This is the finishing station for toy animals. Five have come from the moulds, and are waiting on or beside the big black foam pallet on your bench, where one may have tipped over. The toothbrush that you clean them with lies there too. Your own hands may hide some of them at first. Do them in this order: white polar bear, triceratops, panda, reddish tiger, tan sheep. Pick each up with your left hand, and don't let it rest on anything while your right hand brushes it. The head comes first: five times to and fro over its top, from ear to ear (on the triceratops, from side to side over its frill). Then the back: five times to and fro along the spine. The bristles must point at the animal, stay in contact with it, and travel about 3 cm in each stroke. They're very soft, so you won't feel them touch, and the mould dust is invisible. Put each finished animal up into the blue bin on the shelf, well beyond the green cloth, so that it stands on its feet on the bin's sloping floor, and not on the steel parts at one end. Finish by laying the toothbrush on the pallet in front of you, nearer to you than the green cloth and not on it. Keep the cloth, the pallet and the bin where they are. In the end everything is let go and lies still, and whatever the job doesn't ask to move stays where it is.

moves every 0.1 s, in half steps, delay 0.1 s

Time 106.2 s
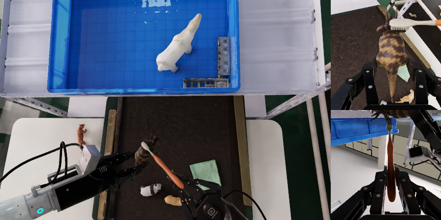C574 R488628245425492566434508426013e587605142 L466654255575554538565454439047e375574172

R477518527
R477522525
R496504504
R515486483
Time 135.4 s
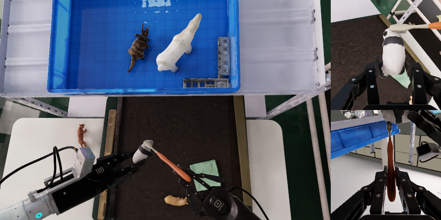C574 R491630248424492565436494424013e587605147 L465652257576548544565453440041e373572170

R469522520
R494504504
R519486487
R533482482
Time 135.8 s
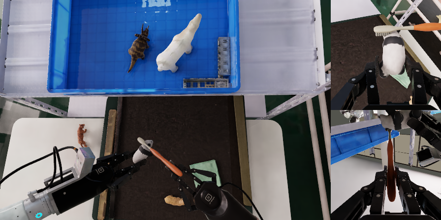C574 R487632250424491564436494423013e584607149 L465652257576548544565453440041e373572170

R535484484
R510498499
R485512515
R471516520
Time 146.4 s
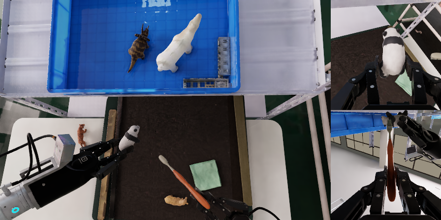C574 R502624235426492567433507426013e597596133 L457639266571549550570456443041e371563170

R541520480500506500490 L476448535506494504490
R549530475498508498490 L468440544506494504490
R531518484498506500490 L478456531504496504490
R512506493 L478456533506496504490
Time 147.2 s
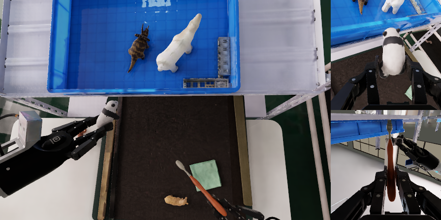C574 R512629231429493570429506429013e597596128 L448622279565550557576462447041e369556171

L479470553506488508490
L480456567510488507490
L492466544508492506490
L495476550508492506490
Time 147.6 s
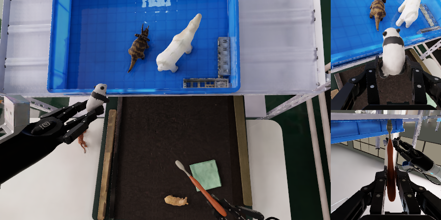C574 R511629231429493570429506429013e597596128 L442616290557551565582468453041e370553173

L491486563508490508490
L488484575508486508490
L497486552506492506490
L503484554508492506490
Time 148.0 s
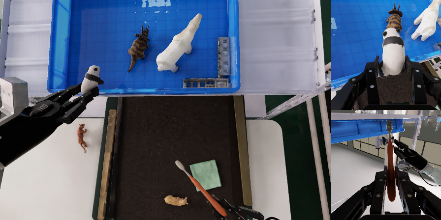C574 R511629230429493570429506429013e597596128 L439614301549550571587473459041e372551178

L494494566506486508490
L500490574509486510490
L509482556510492507490
L511478555511492509490
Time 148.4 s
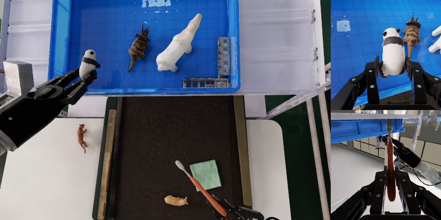C574 R511629230429493570429506429013e597596128 L436615313538550578592479469041e376547186

L500486566511484511490
L502482582513482515490e539542548
L501492562511484511490e530544536
L490510567511476513490e542572544
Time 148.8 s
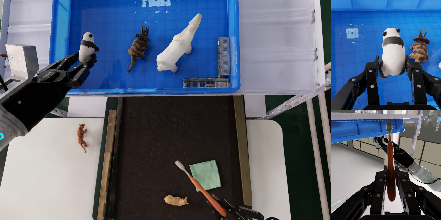C574 R511629230429493570429506429013e597596128 L436612322531548582595484474041e380545191

L492514573513470517490
L508530540505482510490
L524552527496490506490
L501540550498484508490
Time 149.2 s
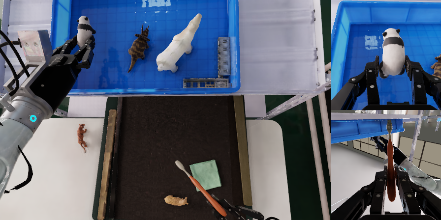C574 R511629230429493570429506429013e597596128 L432613336510544589599495491041e390559201

L507530546500488508490e566542538
L520540529494496504490e550530527
L513554517488498501490
L509544516490500499490
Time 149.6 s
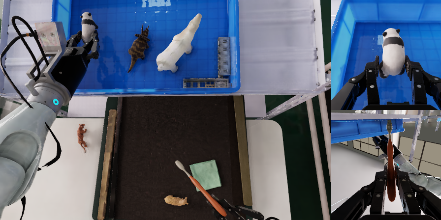C574 R511629230429493570429506429013e597596128 L431621343501546589600499499041e400564207

L511522517494502498490
L507516514496500500490
L507512510
L510514505
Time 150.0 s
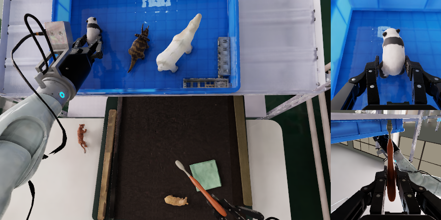C574 R511629230429493570429506429013e597596128 L431627346501551586600499499041e405563210

L506518504498502500490
L504518502
L504512504
L506514502498500500490
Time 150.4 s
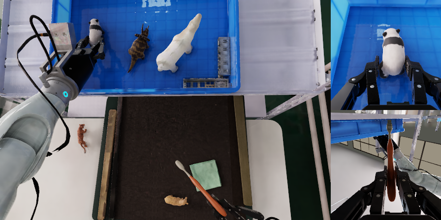C574 R511629230429493570429506429013e597596128 L431630346501552586600499499041e406564211

L504512500
L506502502
L506502500500502500520
L504502500500502500520
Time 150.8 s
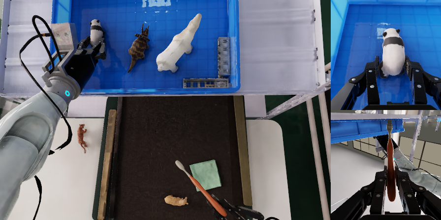C574 R511629230429493570429506429013e597596128 L432631347501552585600499499041e408564211

L502502500500500500518
L500502500500500500506
L502504498
hold
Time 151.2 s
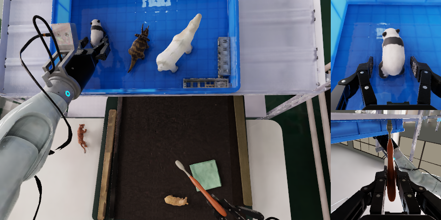C574 R511629230429493570429506429013e597596128 L432631347502552585600499499060e407564211

hold
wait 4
L500476492502500500500
L499452482506500500500
L494424472510500499500
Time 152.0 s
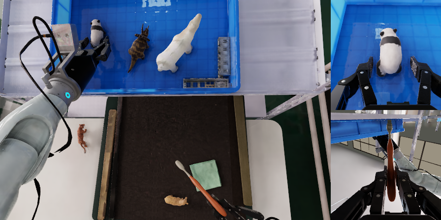C574 R511629230429493570429506429013e597596128 L433629345502551586600499498060e405564210

L490414462510500501500
L479426445502506496500
L472442433493514490500
L454460432491516488500
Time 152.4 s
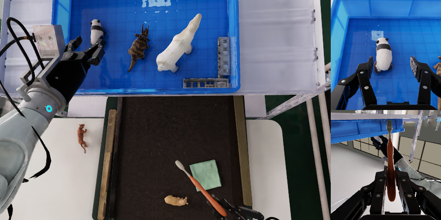C574 R511629230429493570429506429013e597596128 L434616335508549586600496493060e394559204

L451470439493516488500
L451480443493514488500e440476433
L453482444495510488500e450488437
L455492440493506486500
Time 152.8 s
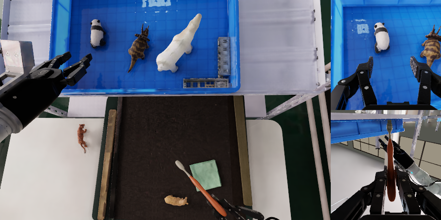C574 R511629230429493570429506429013e597596128 L430613323523554581597489480060e381551192

L454500434493506490500
L464496458496502492500
L465506454496502494490
L469514440494506494490
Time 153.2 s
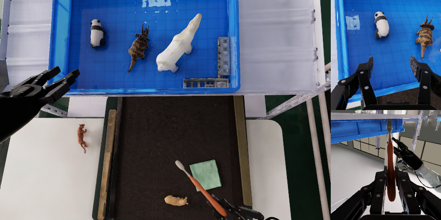C574 R511629230429493570429506429013e597596128 L424611310533554577595481474059e373550180

L460522430492506492493
L465518454494502494500
L464530460494498496500
L469538452
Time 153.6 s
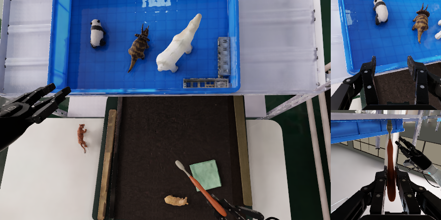C574 R511629230429493570429506429013e597596128 L419614300538556574592476470051e369551172

L461548444494500498500
L470536460
L468544470496496498500
L472554469500496500500
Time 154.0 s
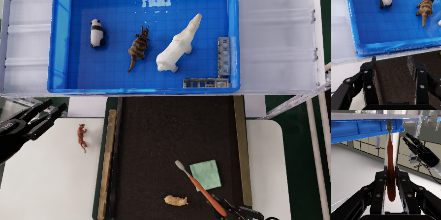C574 R511629230429493570429506429013e597596128 L414621291539557573592475470051e367552165

L462570464498492500500
L472554471498494500500
L473556473498494502500
L473560475502492502500
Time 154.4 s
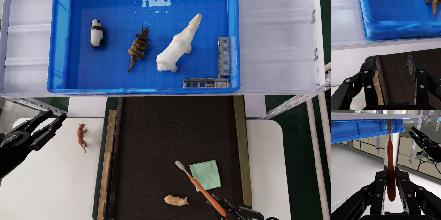C574 R511629230429493570429506429013e597596128 L409629287537556574593475473051e366553160

L468576468500492500500
L476568467496494500500
L474572465496490500500
L476568471500490502500
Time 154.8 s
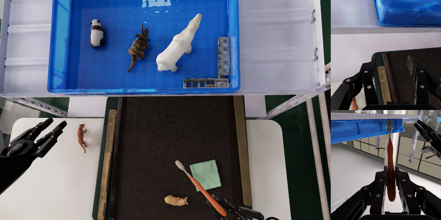C574 R511629230429493570429506429013e597596128 L403639284532553578595478476051e366556157

L472594455496488502500
L486580459496492500500
L485586455494490500500
L478582461498488504500
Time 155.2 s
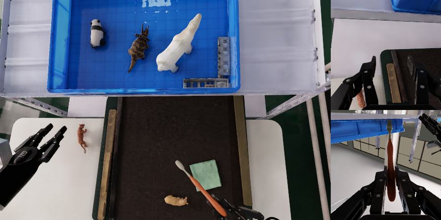C574 R511629230429493570429506429013e597596128 L398647281526552582596480481051e366562153

L476590457500484502500
L490572460498488498500
L490574462496486500500
L481568475498484506500
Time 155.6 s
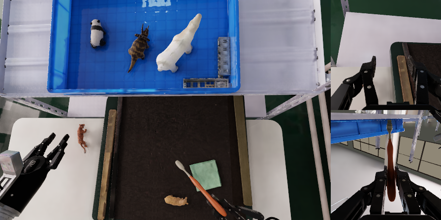C574 R511629230429493570429506429013e597596128 L393660276518551584598484489051e370576144

L482576471498482504500
L493554478498488502500
L495558484496486502500
L492566492494484508500
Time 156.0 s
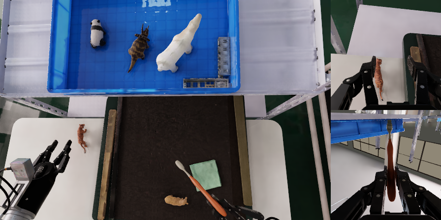C574 R511629230429493570429506429013e597596128 L388673271505552585600490500051e378589138

L498570492492482506500
L504548498494486502500
L510538503496492502500
L510536507494494502500
